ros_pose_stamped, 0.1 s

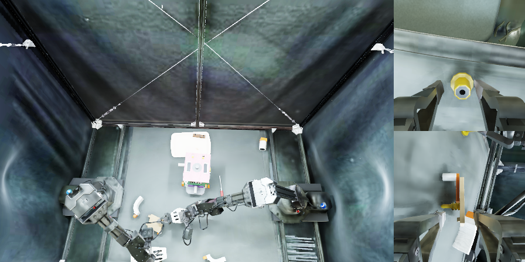R -106 161 46, -26 84 -48, -22 43 88, 39. L -265 192 22, -1 -1 -100, -16 99 0, 41. Camera -212 12 1254, 44 -1 -90, 2 -100 2
right_pose: {position: {x: -0.1063, y: 0.1611, z: 0.0462}, orientation: {x: 0.164, y: -0.844, z: -0.508, w: 0.056}}
right_gripper: {position: 0.0393}
left_pose: {position: {x: -0.2653, y: 0.1921, z: 0.0225}, orientation: {x: 0.082, y: -0.997, z: 0.003, w: 0.006}}
left_gripper: {position: 0.0411}

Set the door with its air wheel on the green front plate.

right_pose: {position: {x: -0.1063, y: 0.1610, z: 0.0459}, orientation: {x: 0.164, y: -0.844, z: -0.508, w: 0.055}}
right_gripper: {position: 0.0396}
left_pose: {position: {x: -0.2645, y: 0.1952, z: 0.0214}, orientation: {x: 0.079, y: -0.997, z: 0.001, w: 0.002}}
left_gripper: {position: 0.0423}
